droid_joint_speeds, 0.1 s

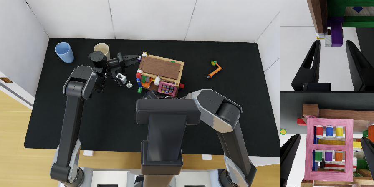R joints 55 123 -64 1 -51 -125, 333 -67 77, 69 -17 -70, 24 97 0, 94. L joints -12 145 -77 -76 -62 93, 502 73 132, 29 -96 1, 0 -1 -100, 41. Camera -30 40 968, 39 1 -92, 1 -100 -1

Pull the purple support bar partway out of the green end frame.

[0.00, 0.00, 0.00, 0.00, 0.00, 0.00, 0.00, 0.01, 0.01, -0.01, 0.00, -0.01, 0.00, 0.56]
